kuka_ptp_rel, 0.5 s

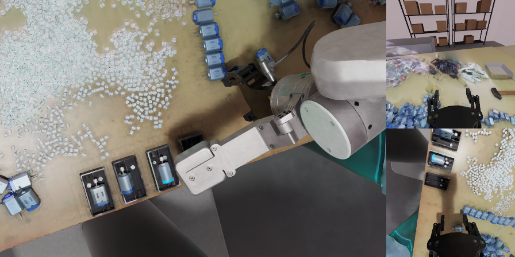R joints 115 32 -143 -127 56 42 19, 253 -160 60, -1 0 -100, 96 28 -1, 46. L joints -11 16 -1 -116 -18 52 0, 570 232 254, 96 -13 -26, -14 -99 -1, 70. Camera 346 94 694, -16 -26 -95, -27 -91 30

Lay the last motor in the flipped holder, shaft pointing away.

R: PTP_REL {A1 0.00, A2 8.04, A3 -3.07, A4 3.38, A5 -15.25, A6 -5.68, A7 10.37}
R: GRIP(47.5)
